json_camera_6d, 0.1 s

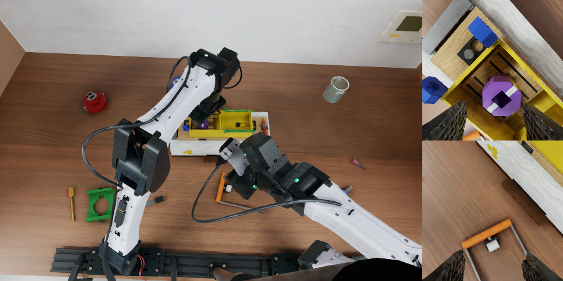R 58 83 711, -44 2 90, 66 -68 34, 43. L -29 -70 806, -15 34 93, 72 -60 34, 43. Camera 836, 2 -45 -89
{"right": {"position": [0.058, 0.083, 0.711], "rotation": [-0.615, -0.736, -0.281, 0.656, -0.676, 0.336], "gripper": 0.043}, "left": {"position": [-0.029, -0.070, 0.806], "rotation": [-0.675, -0.721, 0.155, 0.722, -0.604, 0.336], "gripper": 0.043}}

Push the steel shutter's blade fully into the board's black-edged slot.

{"right": {"position": [0.040, 0.099, 0.722], "rotation": [-0.697, -0.652, -0.299, 0.544, -0.752, 0.371], "gripper": 0.044}, "left": {"position": [-0.062, -0.090, 0.783], "rotation": [-0.640, -0.762, 0.100, 0.752, -0.593, 0.290], "gripper": 0.042}}
